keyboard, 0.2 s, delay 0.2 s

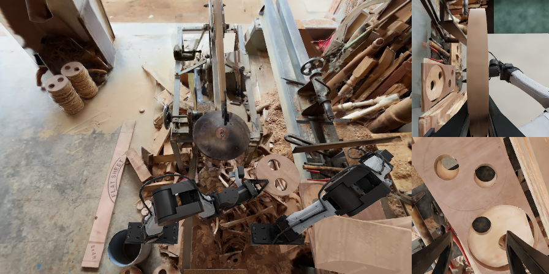R 641 923 261, 24 96 -15, -44 -4 -90, 62. L 236 828 259, 90 2 44, 2 -100 1, 15. Camera 923, 1 87 49, 100 -1 0

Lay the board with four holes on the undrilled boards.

R> d13 f9 s1 e2 L> x15
